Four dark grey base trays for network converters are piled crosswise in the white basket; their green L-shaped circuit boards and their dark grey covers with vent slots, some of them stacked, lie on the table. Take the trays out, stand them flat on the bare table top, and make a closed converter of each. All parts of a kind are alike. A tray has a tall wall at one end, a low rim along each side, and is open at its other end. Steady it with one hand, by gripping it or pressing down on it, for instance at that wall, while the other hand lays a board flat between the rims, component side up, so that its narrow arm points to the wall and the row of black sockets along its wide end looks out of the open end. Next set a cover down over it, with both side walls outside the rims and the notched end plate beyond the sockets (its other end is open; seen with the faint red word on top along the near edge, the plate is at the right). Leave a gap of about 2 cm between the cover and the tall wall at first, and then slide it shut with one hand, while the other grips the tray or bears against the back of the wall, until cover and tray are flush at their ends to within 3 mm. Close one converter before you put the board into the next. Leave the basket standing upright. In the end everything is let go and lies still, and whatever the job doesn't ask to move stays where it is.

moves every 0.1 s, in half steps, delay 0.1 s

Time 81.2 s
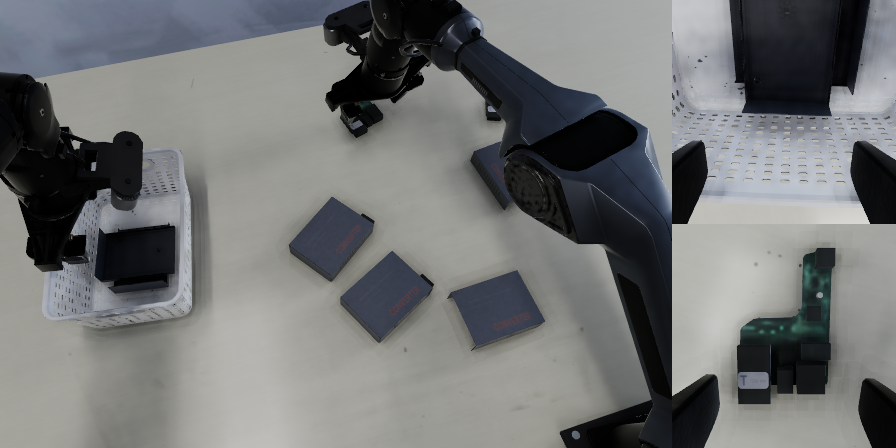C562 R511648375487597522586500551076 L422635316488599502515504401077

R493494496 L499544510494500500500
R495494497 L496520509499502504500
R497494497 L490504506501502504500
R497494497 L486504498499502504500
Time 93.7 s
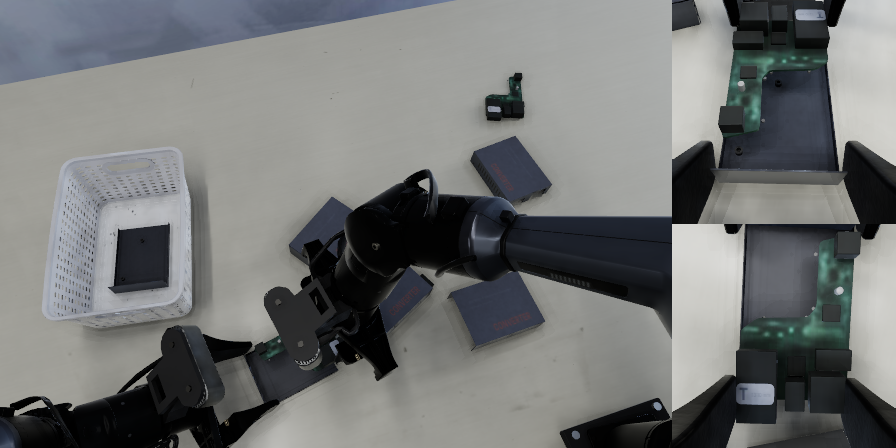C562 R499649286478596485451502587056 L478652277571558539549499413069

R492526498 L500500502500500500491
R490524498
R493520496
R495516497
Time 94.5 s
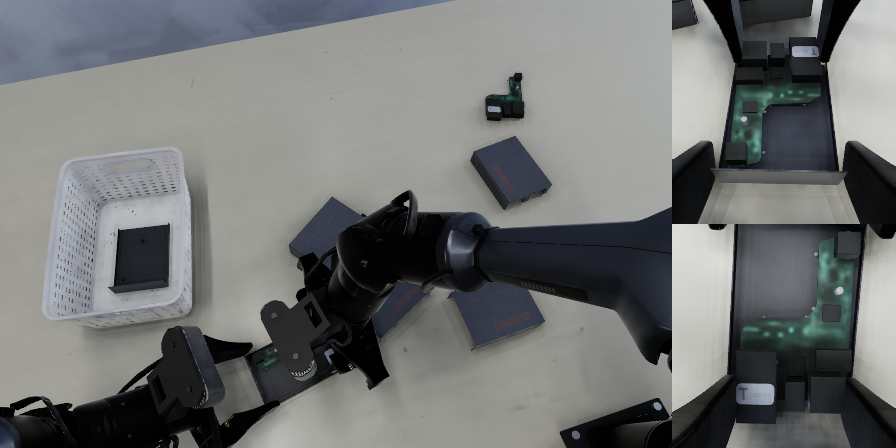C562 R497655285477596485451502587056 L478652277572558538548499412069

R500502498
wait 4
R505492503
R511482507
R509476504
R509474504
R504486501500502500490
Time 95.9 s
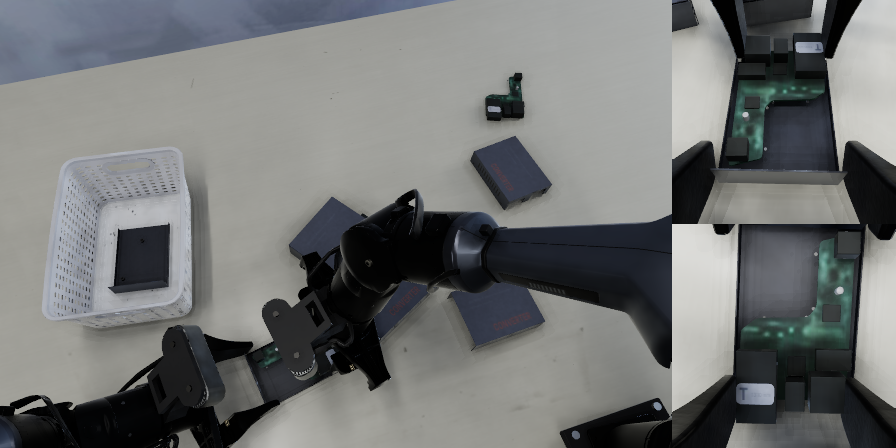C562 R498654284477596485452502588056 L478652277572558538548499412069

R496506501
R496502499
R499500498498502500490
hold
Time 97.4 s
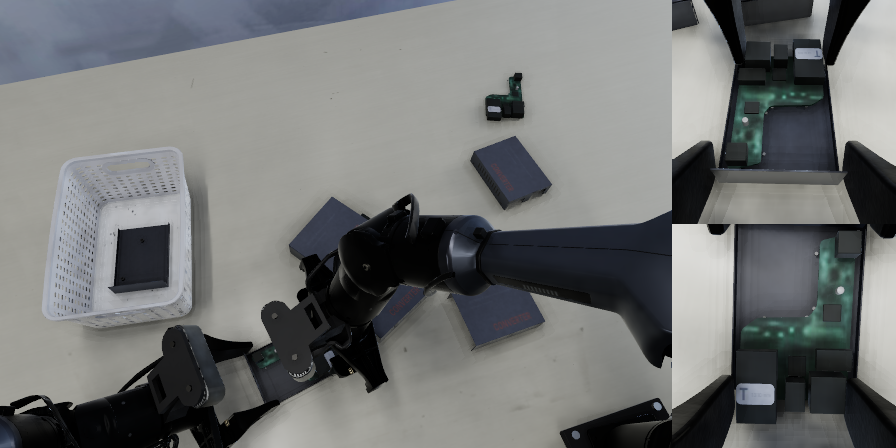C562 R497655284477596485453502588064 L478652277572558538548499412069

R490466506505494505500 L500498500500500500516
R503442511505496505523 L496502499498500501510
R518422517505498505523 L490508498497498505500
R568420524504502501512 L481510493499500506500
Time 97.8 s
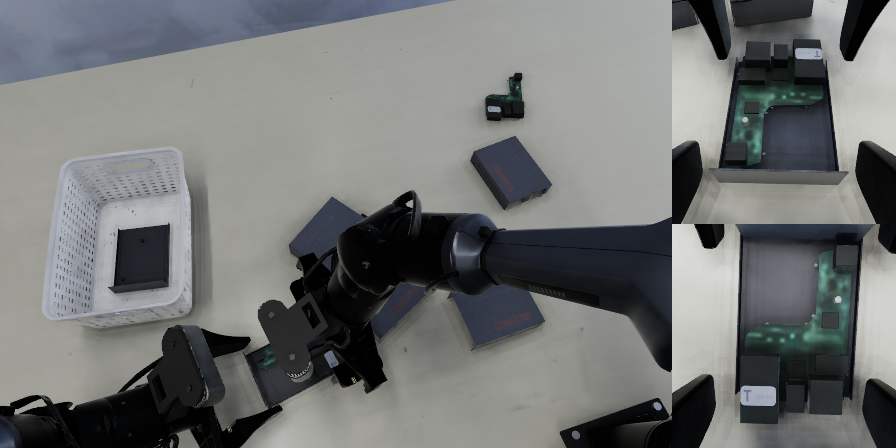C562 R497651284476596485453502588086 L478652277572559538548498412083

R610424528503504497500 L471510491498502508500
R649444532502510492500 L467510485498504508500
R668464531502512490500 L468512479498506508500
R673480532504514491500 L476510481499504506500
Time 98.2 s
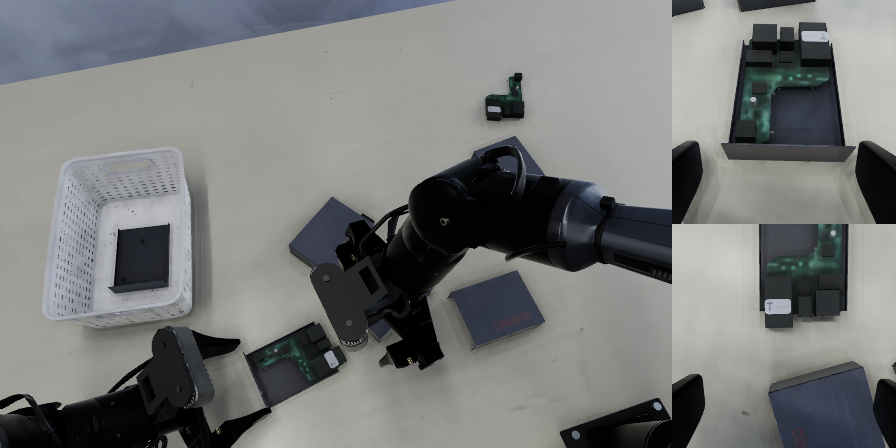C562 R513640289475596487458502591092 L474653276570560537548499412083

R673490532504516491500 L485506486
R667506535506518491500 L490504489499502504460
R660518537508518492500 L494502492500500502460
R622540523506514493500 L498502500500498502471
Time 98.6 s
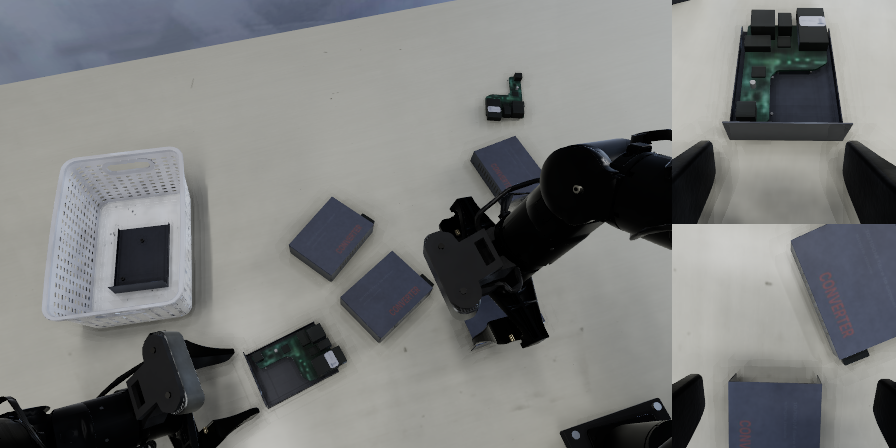C562 R540639295478597491470502595092 L472654275570561537547499412059

R587556514503510495500 L500500508501498502490
R547548508 L504500509
R525534508 L506500510
R507518504 L506498510
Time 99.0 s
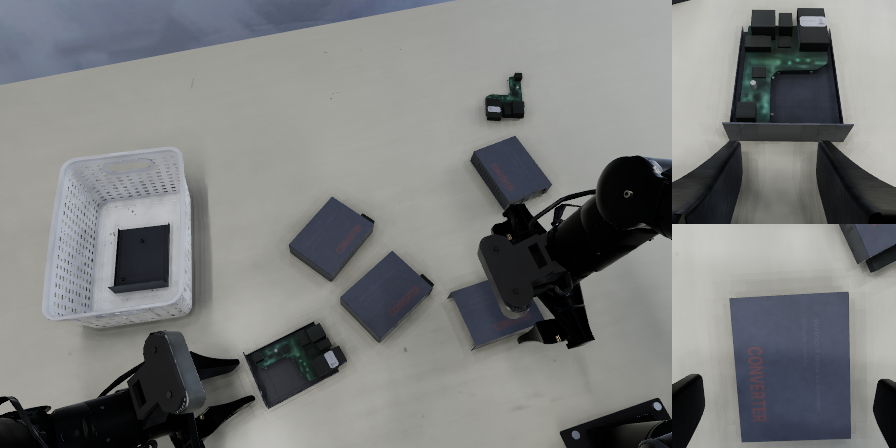C562 R553646296480598493476502597092 L472654275570561537547499412040

R502508499 L502500509
R502504499 L502498500500500500500
R503504497 L501498494500502498500
L501498494
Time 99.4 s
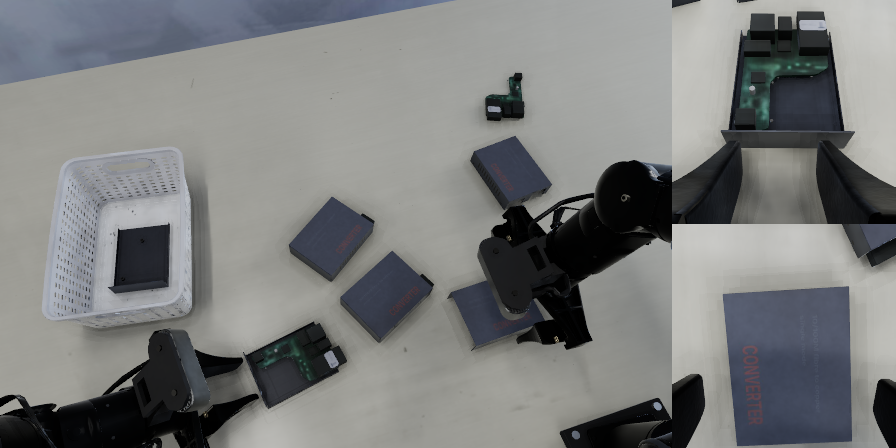C562 R553647297480598493476502597092 L473654276570561537547500412040

R502502499 L501498494
L501498494
L501500494
L501500494
L501498494
L501500494
L501500494
L501500494
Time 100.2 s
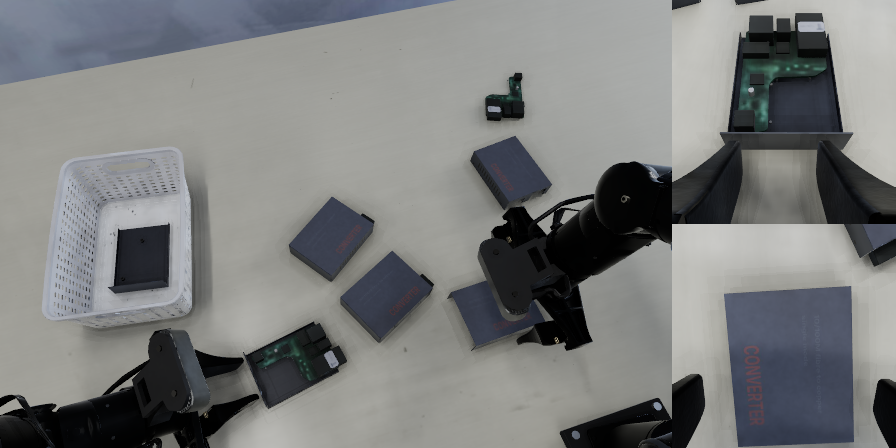C562 R553648296480598493476502597092 L473654276570561537546500411040

L501500494
L501500494
L501500494
L501500494
R504504501500494498500 L501500496
R507510504501488496500 L500500500
R504520507503486497500
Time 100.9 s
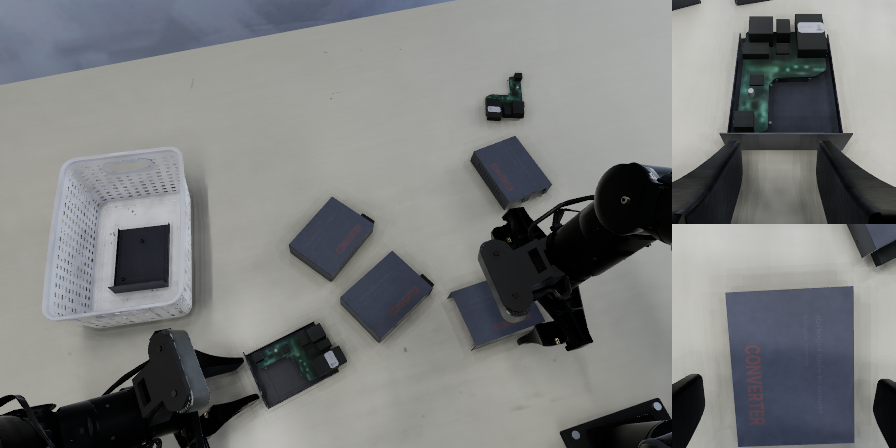C562 R553648296480598493474501597092 L473654275570561537546500411040

R502530509502486499500
R500534506502490499500
R500532502500494498500
R500524500
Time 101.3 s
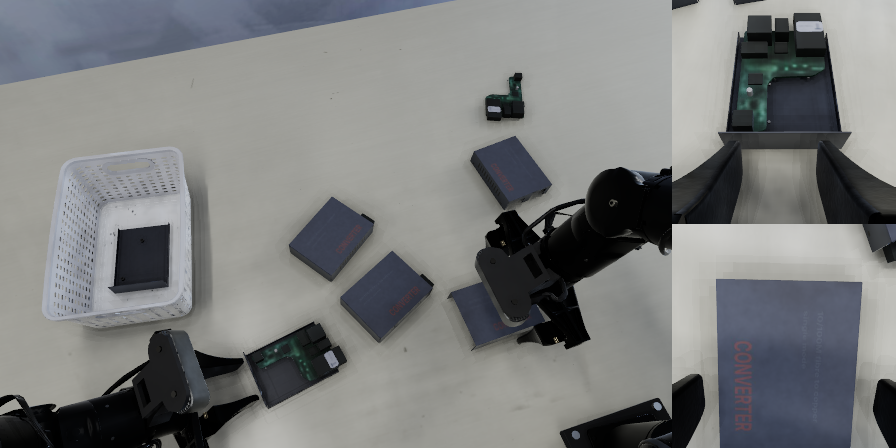C562 R554652298481598494468500595092 L473654275571561536546500411040

R498518500
R498510500498498501469
R499506498498498501469
R499504498498498500482
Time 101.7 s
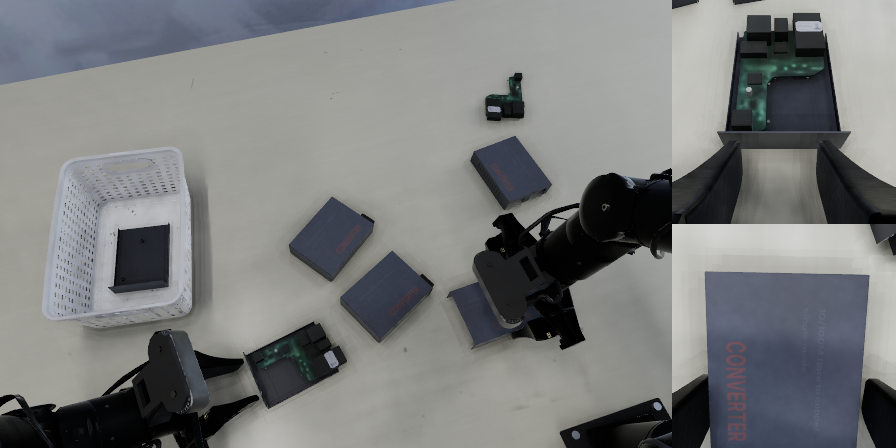C562 R554655298482598494468499595076 L473654275571561536546499411040

R499504498498500500489
R500484502500500500489
R500464508504500501489
R499432506
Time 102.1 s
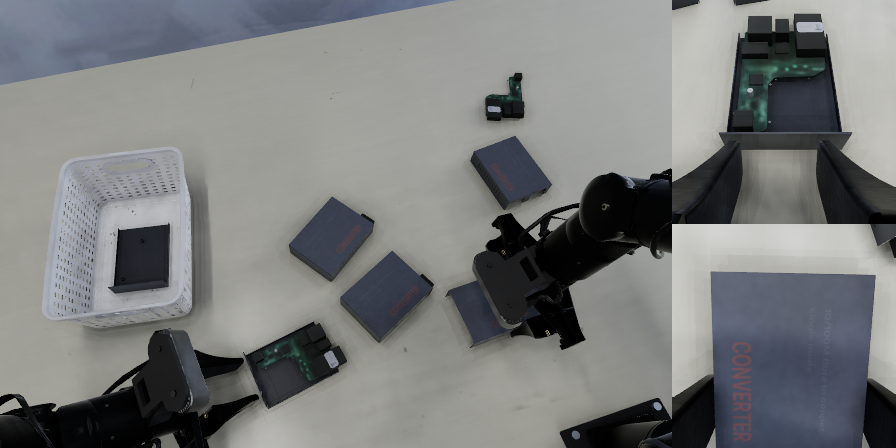C562 R554654298481598494467499595074 L473654275571561536546500411040

R499406504
R475396492499496498490
R451396481497492497490
R406422472502490492490
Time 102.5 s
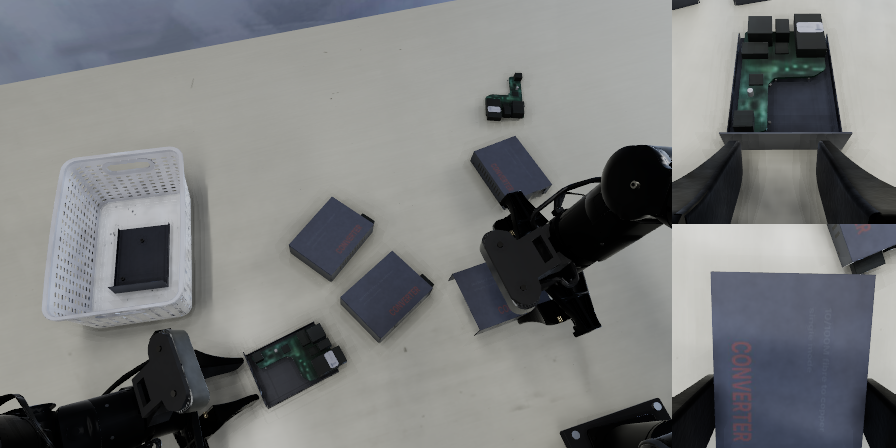C562 R551641299481598496466497594074 L473654275571561536546500411040

R373448465509492490490
R351472460520494495490
R343486460526496503490
R336500462529496514490
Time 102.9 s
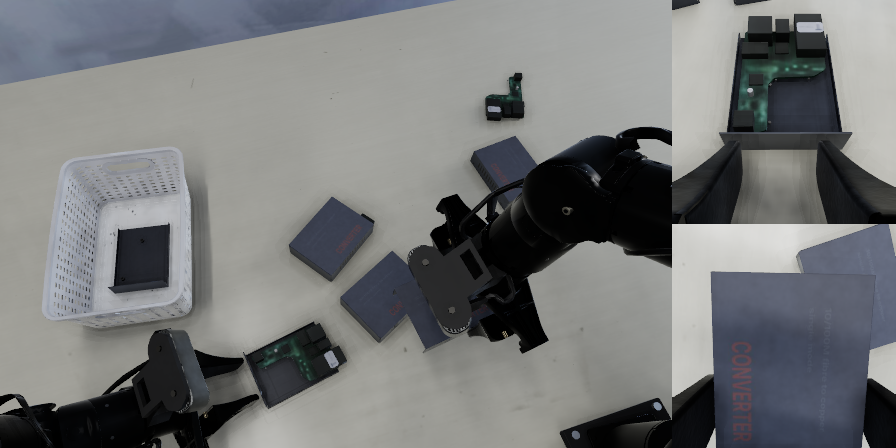C562 R531633292485599499459495591074 L473654275571561536546500411040

R331508467530494520490
R339522469525492525490
R348532471520490528490
R387540481513494522490
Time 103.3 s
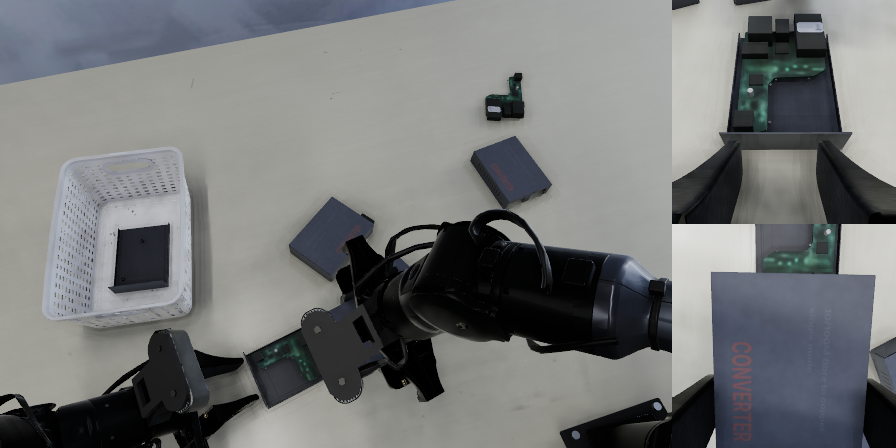C562 R507638284477597511456480587074 L473654275571561536546500411040

R420540492506496516490
R451526504503500511490
R468512510502500507490
R483504504501500504490
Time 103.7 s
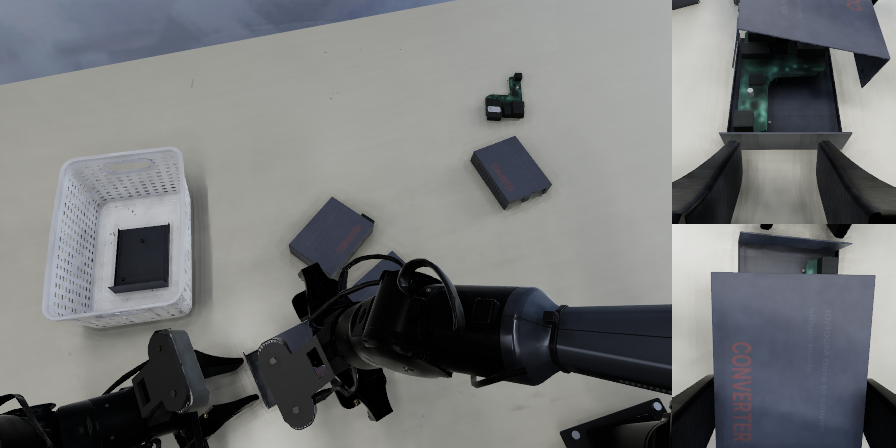C562 R497646282472595513455475586074 L473654275571561536546500411040

R490502498500500502490
R490498498
R490496498
R490496498
R490496499
R490496499
R490496498
R490496498
R490494499
R490494499
R490496499
R490496499
R490494498
R490494498
R491498502
R493502504503498503490
R493510504
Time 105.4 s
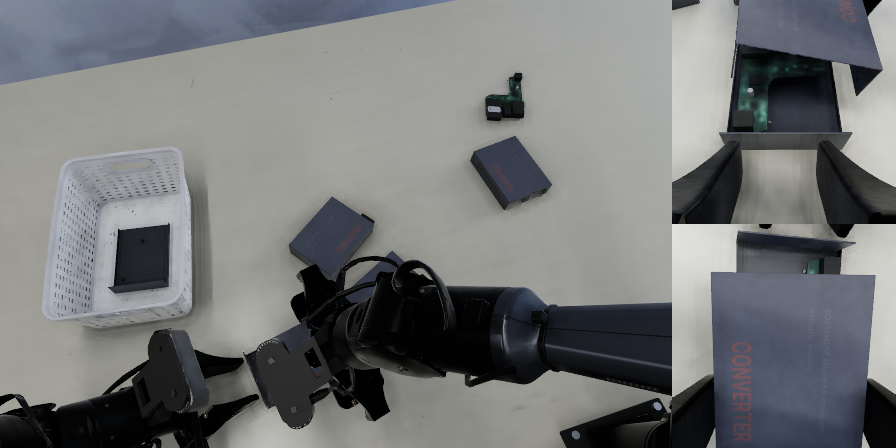C562 R496647283472595513455475586074 L473654275571561536546500411040

R495518503
R495522505
R494522507499502504490
R490514508498502501490
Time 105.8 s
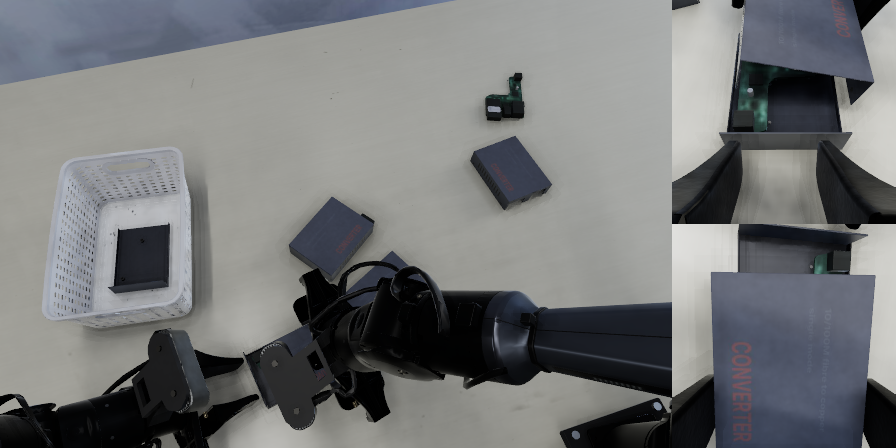C562 R497651283472595513455475586074 L473654275571561536546500411040

R487508511
R486502513496502501490
R484498514494500500490
R486498515490500498490
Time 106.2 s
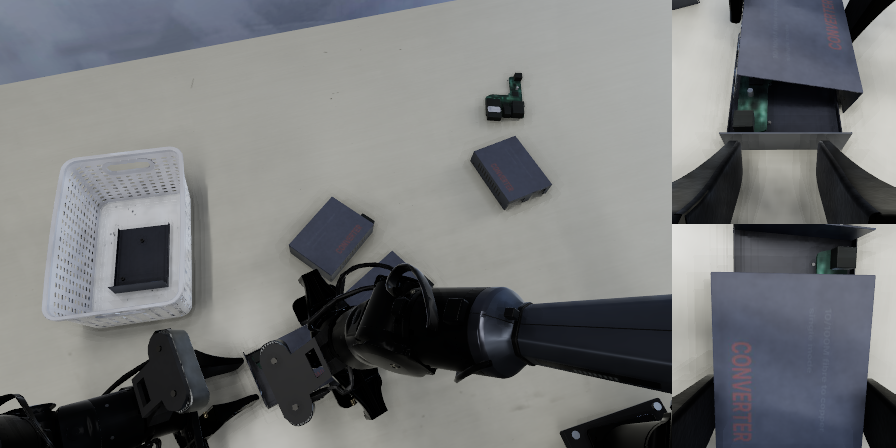C562 R496653283473596511456477587074 L473654275571561536546500411040

R489498512489500495490
R491500510487500495490
R492500508485500494490
R492500508485500494490
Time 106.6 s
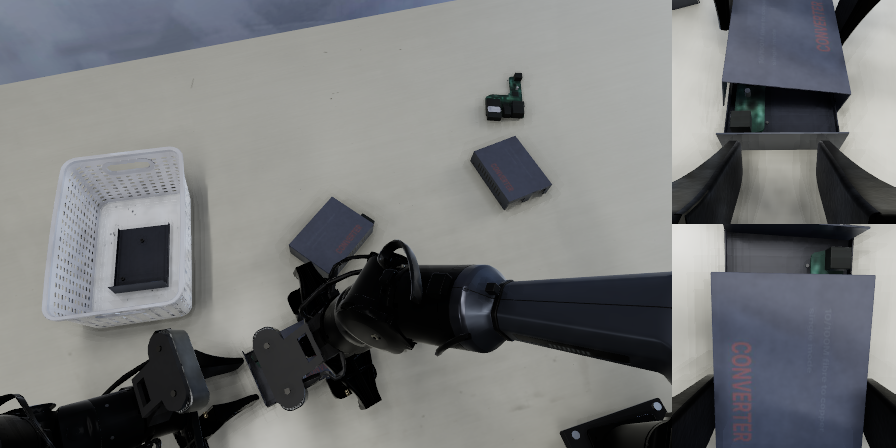C562 R495654285476597505455484588074 L473654275571561536546500411040

R492502506484500492490
R492502506483500494490
R492502506483500494490
R492500506487500495490
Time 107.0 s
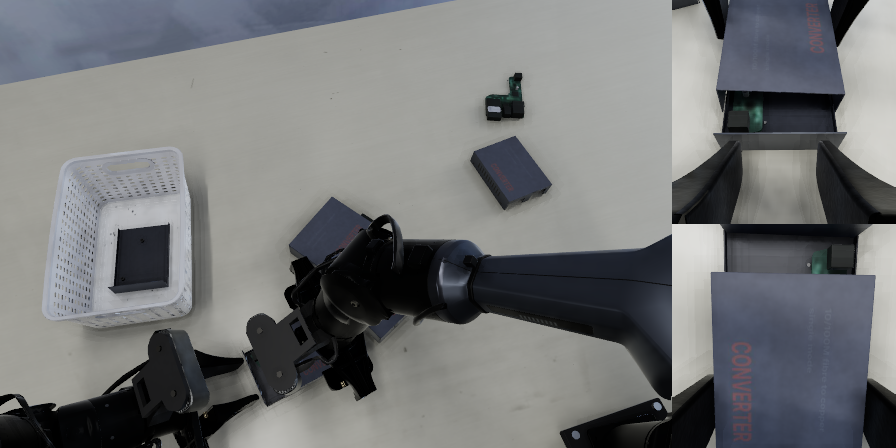C562 R495654285480598496454495589074 L473654275571561536546500411040

R493498504491500496490
R496500499
R497500495
R497500495
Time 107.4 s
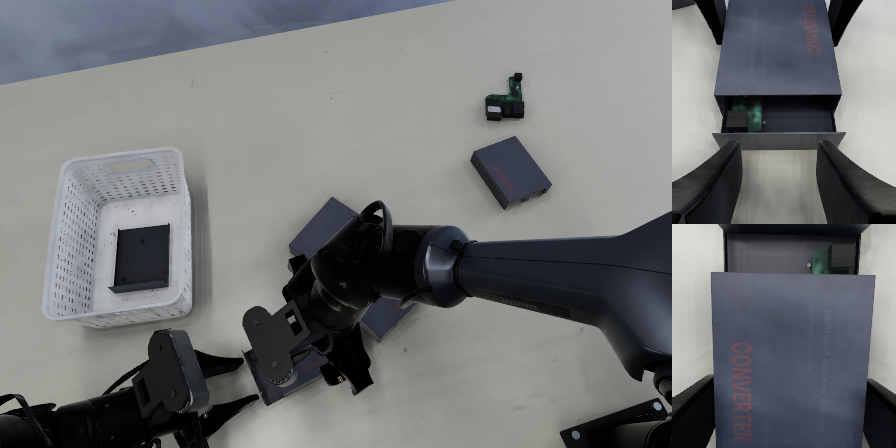C562 R495655285482598491454500589074 L473654275571561536546500411040

R497500495
R497500495
R497500497
R497500497
R497500497
R497500497
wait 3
R500500502 L500500502500498500500
R502500507 L498500501500496500500
R502500507500498502490 L502502507
R502500509499496504490 L507502514504498501500
R492496506501494504490 L509502513502498499500
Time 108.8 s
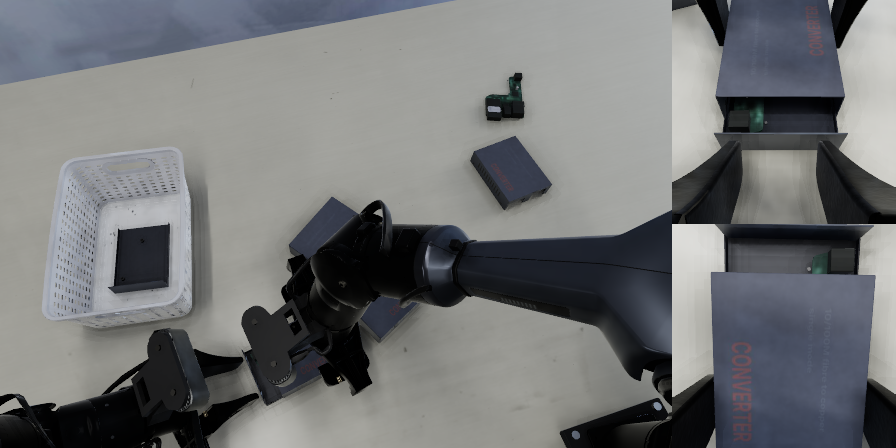C562 R494655285482598490454500589074 L473654276570561537547499412040

R484494504500494506490 L512500511
R481494501501496504490 L511500507
R480496497501498504490 L509500506502502500500
R483496496 L505502503
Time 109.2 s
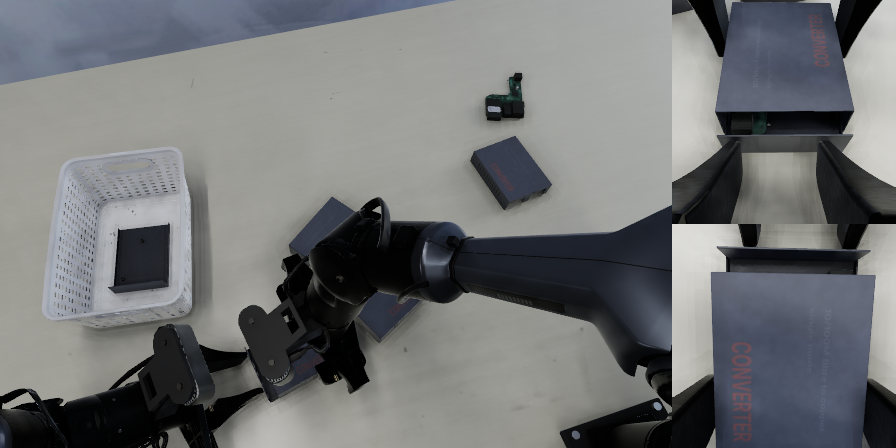C562 R493654285480597489452500588074 L475654277570560538548499412040

R483496496499500504490 L503502503
R481496495 L504502501
R483496496 L503502503
R485496496 L503502503
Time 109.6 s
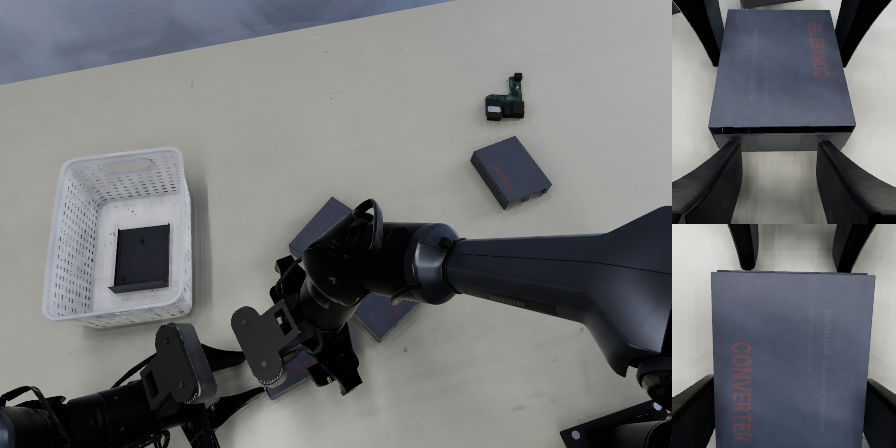C562 R491654284479597489452500588074 L475655278570560537547499412040

R481496493 L506500501
R481498493501498504490 L506500501
R481498493 L506500501
R481498493 L506500501
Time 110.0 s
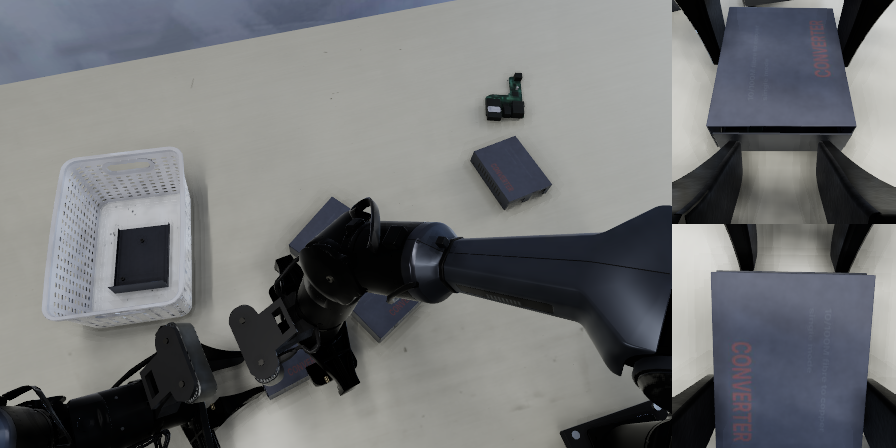C562 R491654284479597488453501588074 L475655278570561538548499412040

R481496493501498504490 L506498501
R481496493503498505514 L505492503504502501500
R481496493501498504514 L503484505506502500500
R486490497502498507510 L495486495504502501500
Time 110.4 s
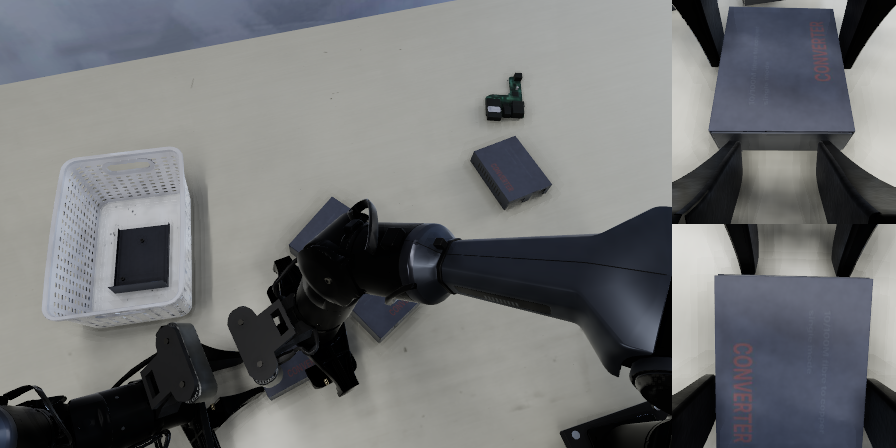C562 R490654283479597488453501588081 L475655278570561538548499412040

R499484506504500507500 L487488486501502504500
R506484508503500505500 L486486484
R511486505502498500500 L484486481
R509488506 L488492484
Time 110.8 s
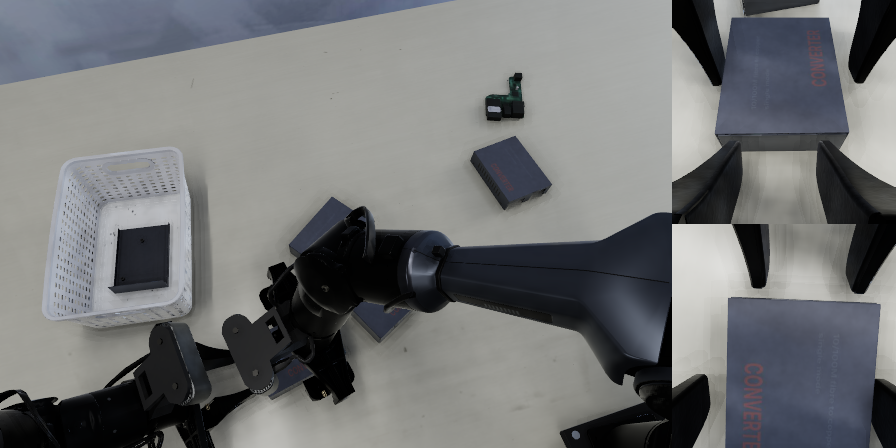C562 R489654282478597488452500588086 L474652277571560538547501412040

R509490506 L491498487
R507500506 L497504487498500501500
R505510503500502498500 L500508485496500501500
R505508503 L501506488
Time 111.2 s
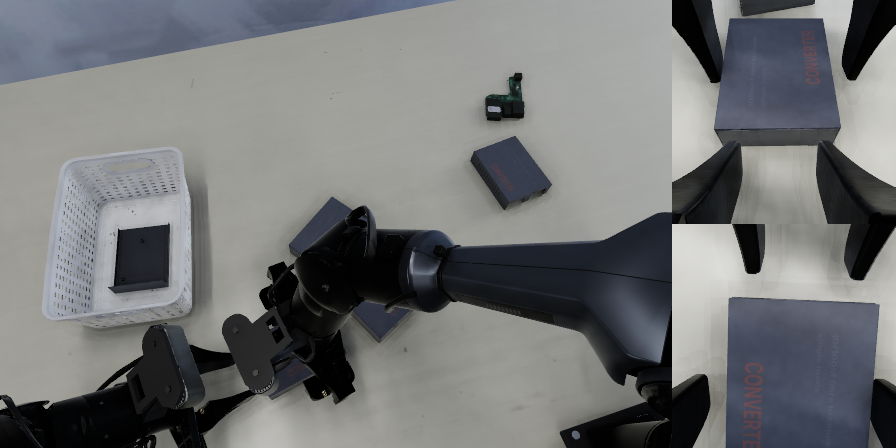C562 R489654282478597488452500588086 L473651276571560537546500411040

R507508504 L501506490
R505504503 L501506490
R505502503 L501506490
R505502503 L501506490
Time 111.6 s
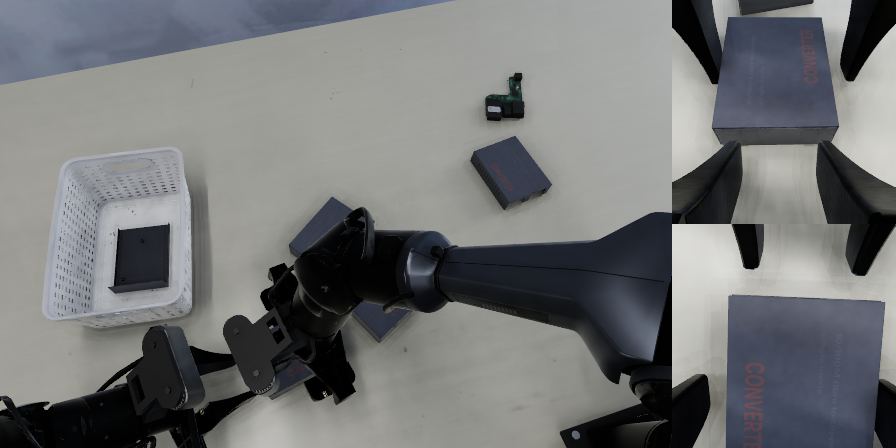C562 R489655282478597487452501588086 L473651276571560537546500411040

R505502503 L501506490
R505502503 L501506490
R505502503 L500504494
R505502503 L499504498
R503500503
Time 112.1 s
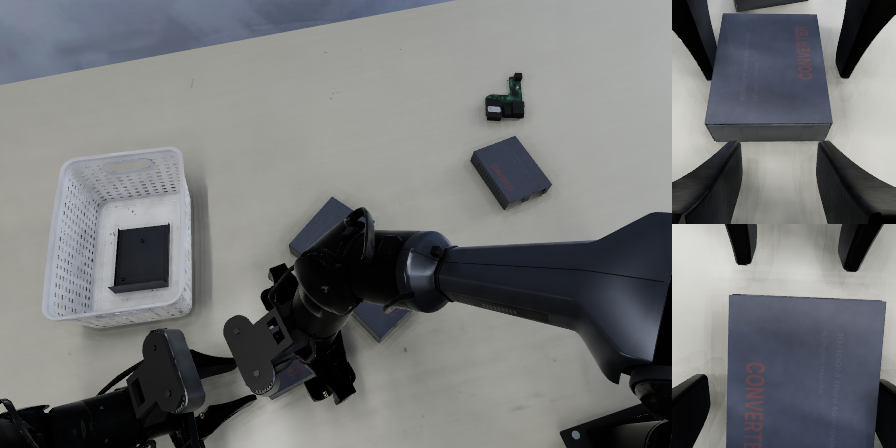C562 R489655282479597487452501588086 L473652275571560536546499411040

R503500505
R503500505
R503500505
R503498505
R499474506503498503500 L494490500502500500500
R496450509505496505500 L489480501504500499500
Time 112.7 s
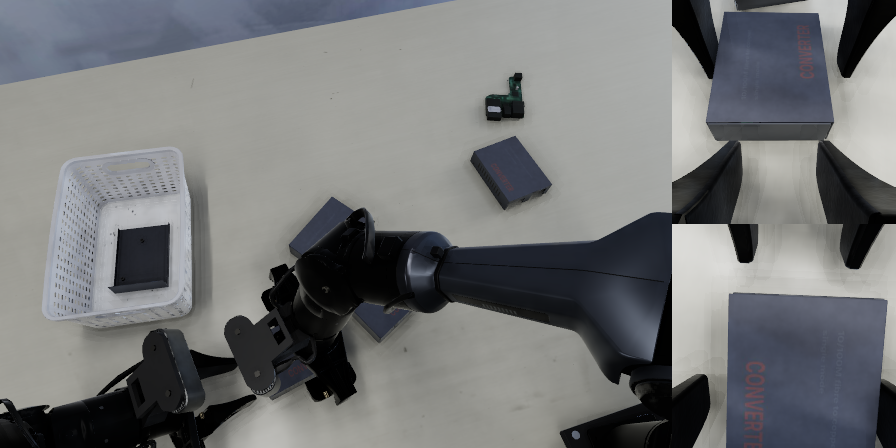C562 R489655282479597487452501588086 L473652275571561536547499412040

R508422525507496506500 L485456502506500500500
R521402540507498504500 L483436504506500500500
R554410570508508502500 L487416503508498500500
R582424589506518500500 L489404503510496502500
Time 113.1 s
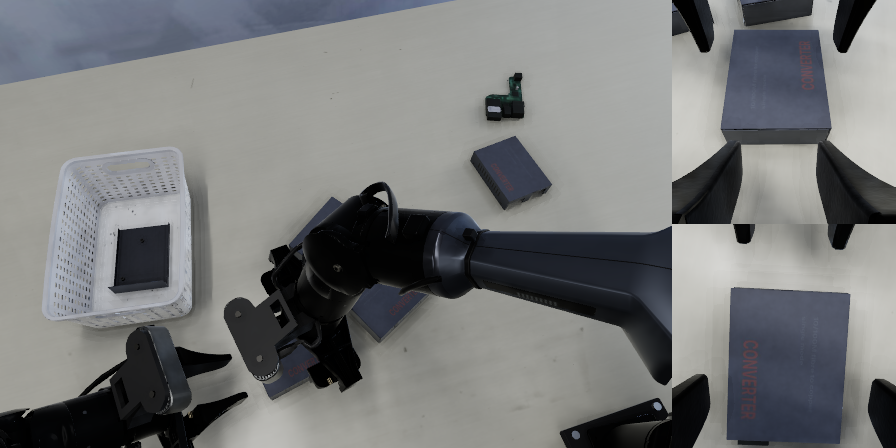C562 R491645285476596489452498588086 L471645275571559538547501412040

R602446611505542497489 L486408505517490513500
R612464620502562492489 L482418508526484521500
R614480628499582489494 L468428527540474531482
R613488632495592488500 L460432543549468533482
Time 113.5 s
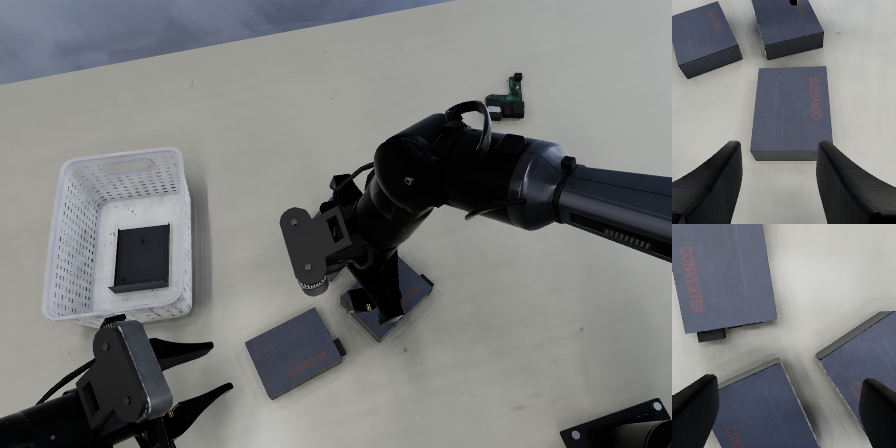C562 R505636303475597497476497597076 L469632276564560548551514415035

R614490635494596490500 L447446552548462537491
R614490635496598493500 L440456557543460540500
R614492635497600495500 L433470561525460546500
R616494633497600495500 L430480564510460550500
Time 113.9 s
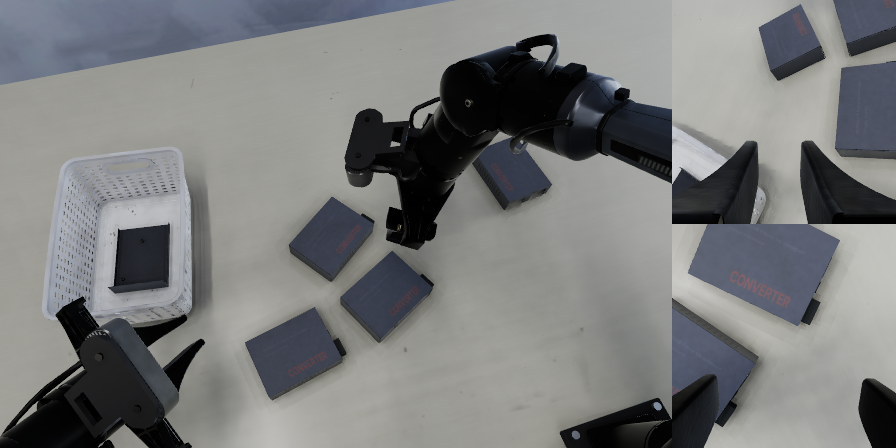C562 R522636325480598506530500595076 L461625284540557572558545432022

R616496633499600496500 L434480565500462548500
R581496587499566496500 L453486548490474539500
R581498587499566496500 L450494541476476543500
R590498598500574498500 L446502540452482552500
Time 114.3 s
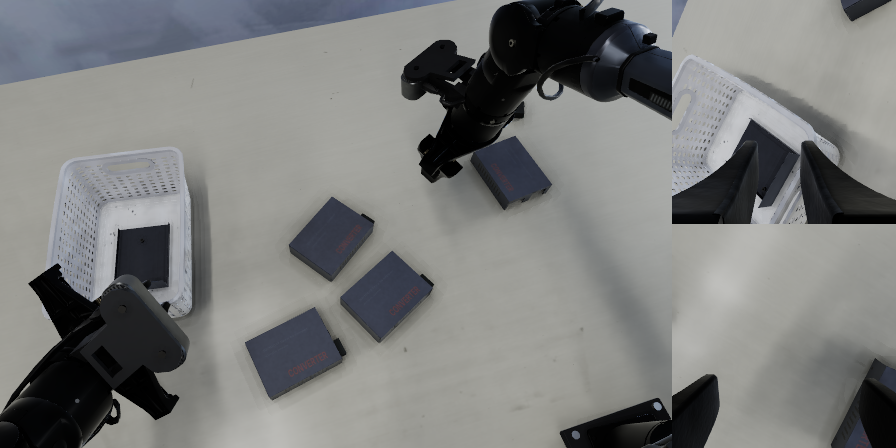C562 R537636344487598513572500569076 L451623292511564576555560442022

R609500621500594498500 L442508541432486557500
R621502630502600499500 L447518536412506545500
R621506630504600499500 L455522532399522532500
R611518615504582499500 L461528531401544506500
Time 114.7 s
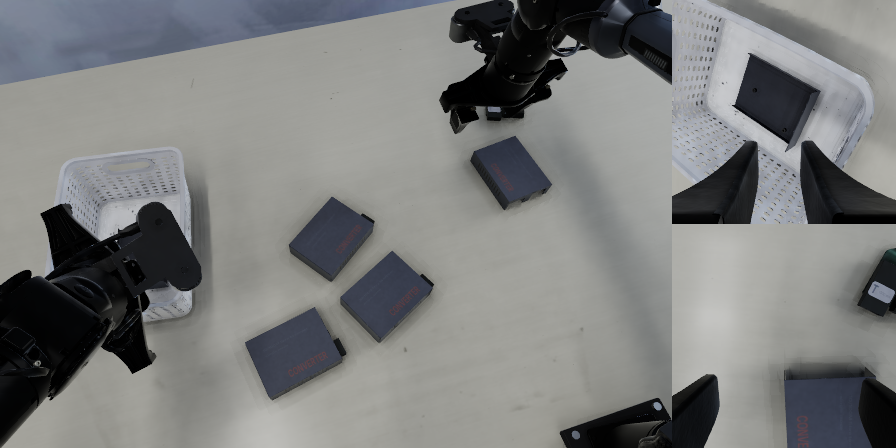C562 R551638364495598517596500527076 L442626299486588546542547423022

R604528603502568499500 L470532527409556485500
R572536572503540497500 L475542525434550475500
R548538547503522497500 L480552522457538474500
R516528519502508499500 L487562517473520483500
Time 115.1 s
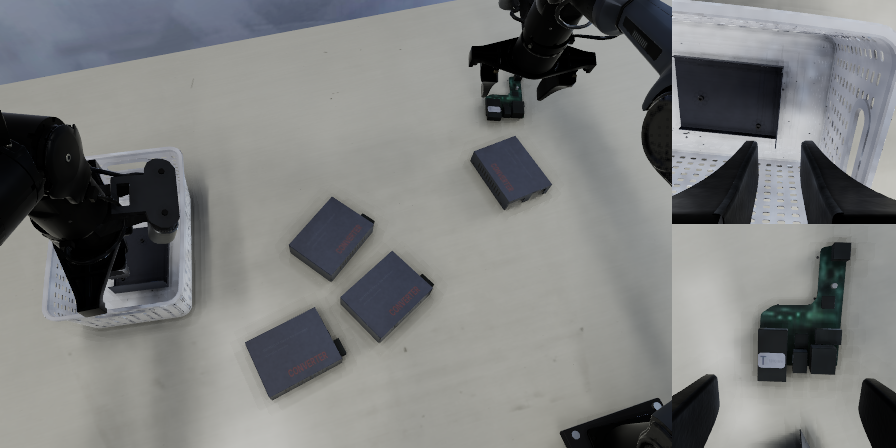C562 R565645380501598519600500491076 L436633304498600503520503402022

R497516505502502500500 L492566516482508491500
R497500505 L495548511488502497500
R497496503 L496528509
R497494503 L492510506500500502500
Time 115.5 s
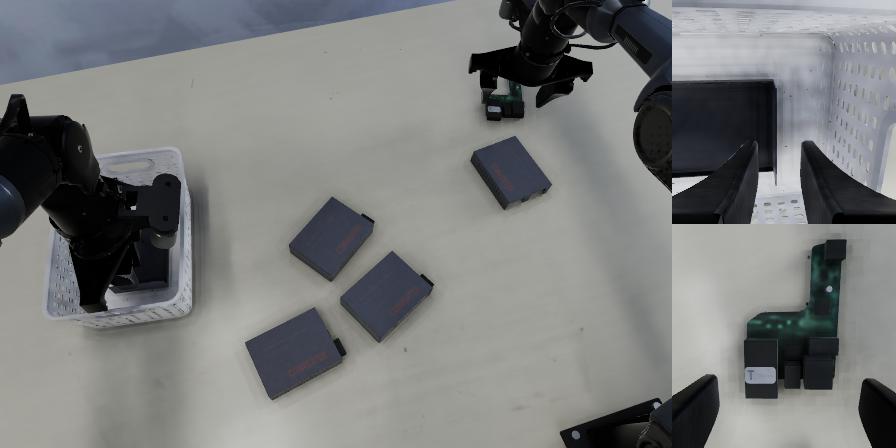C562 R566648380502598518599500489076 L436644305503599489514489402022

R497494503 L489504503499502504500
R497494503 L489500503
R497494503 L489498503
R497494503 L491494504
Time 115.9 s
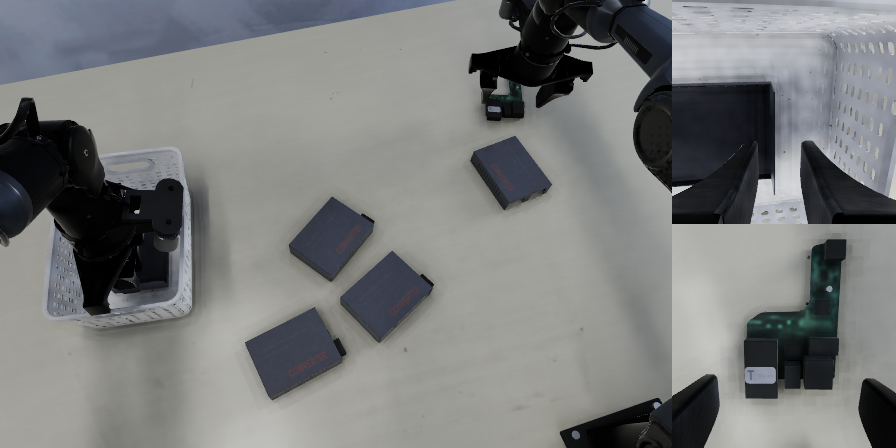C562 R566648380502598518599500489076 L435646304503599488514487402022

R499494504 L491492504
R499494504 L491494504
R499494504 L493494504
R499494504 L493492504
R499494504 L491494504
R499494504 L493494504
R497494503 L493492504
R499494504 L491492504
R500496502 L491492504
R501494502 L493492504
R500498502 L493494504
R500500500 L495496505498500501500
L498512501
L502528500495500503500
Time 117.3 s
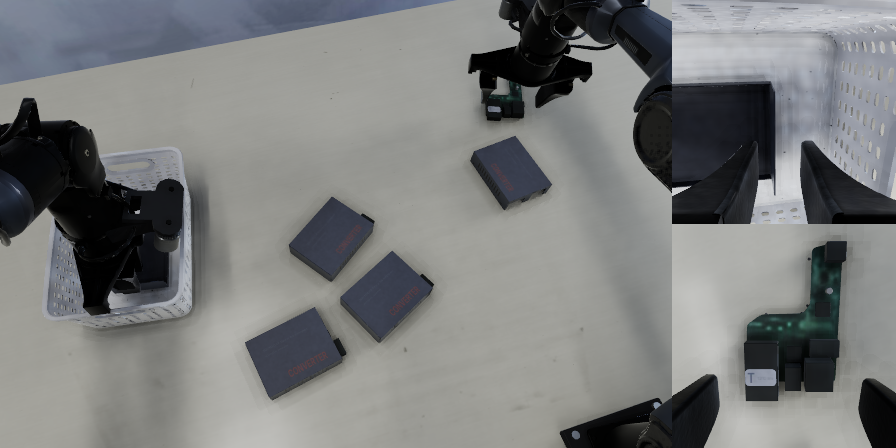C562 R566649381502598518599500489076 L435647304503599487514487402022

R500496500 L500530500
R500496500 L498530501
R500496500 L501518504502498500500
R501494502 L503510505
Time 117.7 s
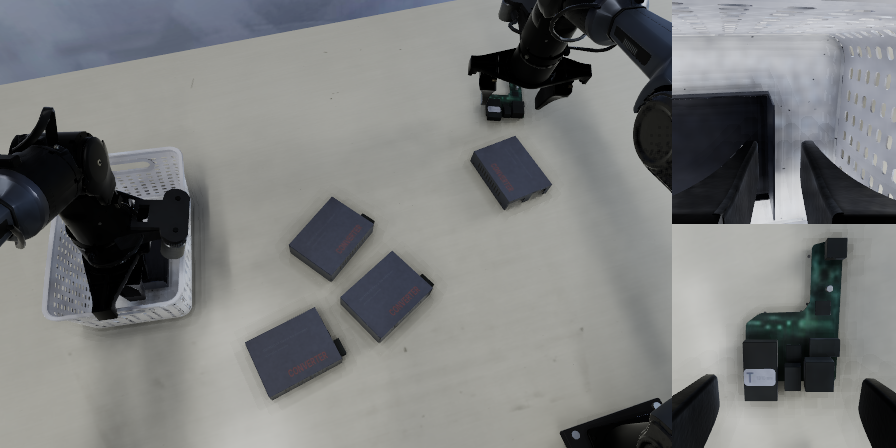C562 R566649380502598518599500489076 L435652304503599484514484402022

R501492502 L501502504502498499477
R501492502 L501498504502498499477
R500494502 L501498504502498500491
R500492502
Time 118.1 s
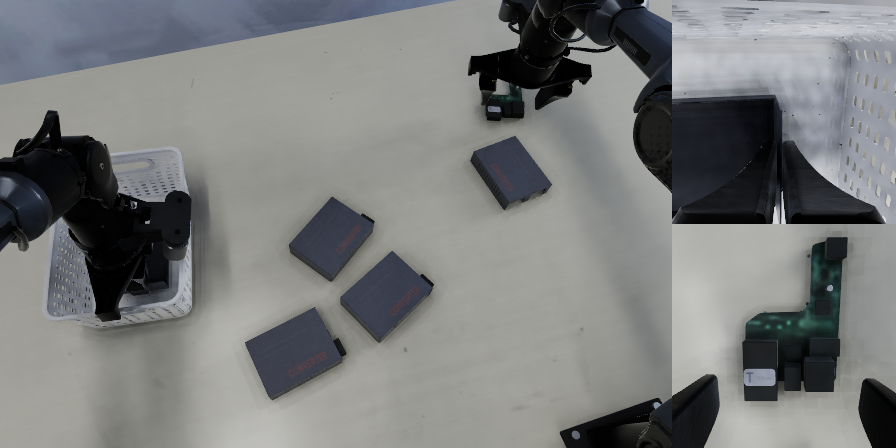C562 R566649380502598518599500489076 L436653304503599485514484402003

R500492502
R501494502
R501494502 L500476506504500499498
R501492502 L501452511506500500498
R501492502 L494420509512500501498
R500494502 L488396505515500504498
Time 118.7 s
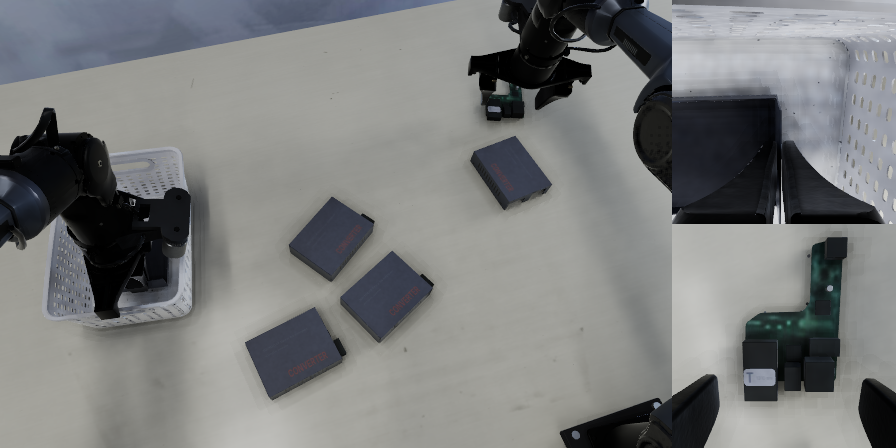C562 R566649380502598518599500489076 L436650305503599486514486402002

R500494502 L491388496520500503500
R500492502 L489384493524500504500
R501494502 L491382494530500504500
R501494502 L492382492532500504499
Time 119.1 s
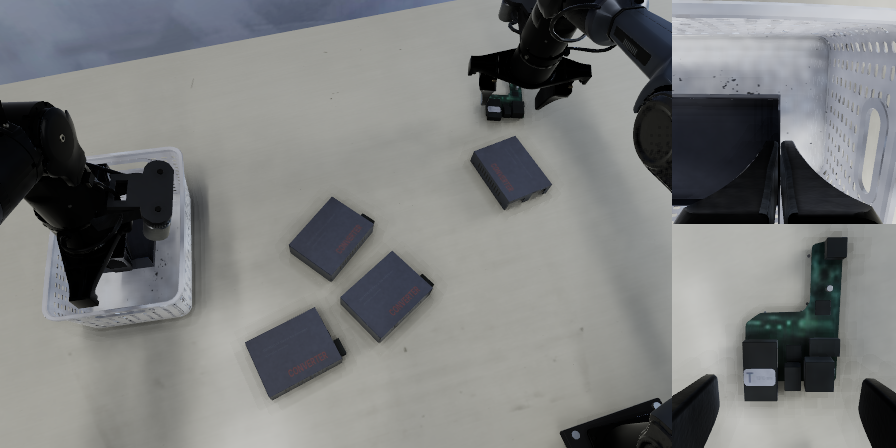C562 R566649380502598518599500489076 L436634305503600498514497401001

R501492502 L517392484531500502499
R500492502 L541400476527502501499
R500494502 L583434457515510500499
R500494502 L616464443507518498499
